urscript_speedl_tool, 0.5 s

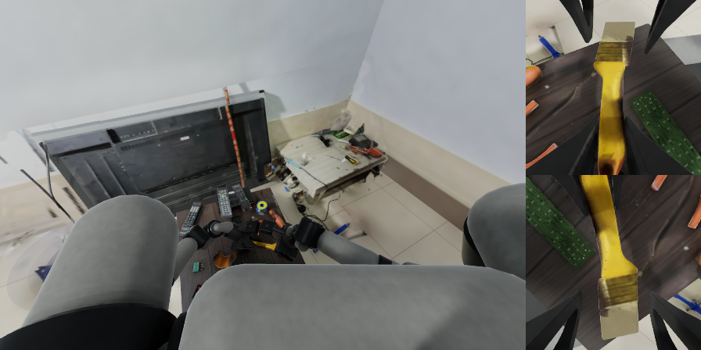R 74 669 285, -24 96 11, 38 -1 93, 60. L -13 689 305, 78 61 -14, -18 1 -98, 24. Base. Camera 755, 1 71 70, 100 -1 0

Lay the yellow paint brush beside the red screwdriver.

speedl(in_tool([-0.043, 0.113, -0.077, -0.14, 0.28, 0.37]), a=5) # right
rq_move(84) # right
speedl(in_tool([-0.013, 0.006, -0.043, 0.10, 0.01, -0.08]), a=5) # left
rq_move(202) # left
set_base([0.000, 0.000, 0.000])
